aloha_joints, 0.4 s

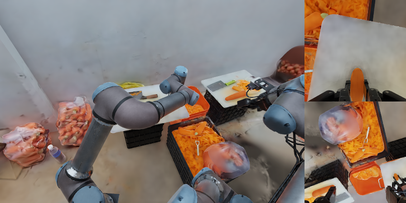R joints 44 -127 112 -94 -69 -40, 374 -362 786, 47 3 -88, 1 100 4, 88. L joints 50 -49 70 -112 -87 -67, 670 -73 462, 6 3 -100, -46 89 0, 26. Camera -112 73 1326, 67 1 -74, 5 -100 3
[0.867, -0.847, 1.214, -1.959, -1.516, -1.175, 0.29, 0.775, -2.210, 1.947, -1.634, -1.211, -0.706, 1.00]

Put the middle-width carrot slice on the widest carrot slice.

[0.951, -1.021, 1.408, -1.984, -1.518, -1.091, 0.00, 0.775, -2.210, 1.947, -1.634, -1.211, -0.706, 1.00]
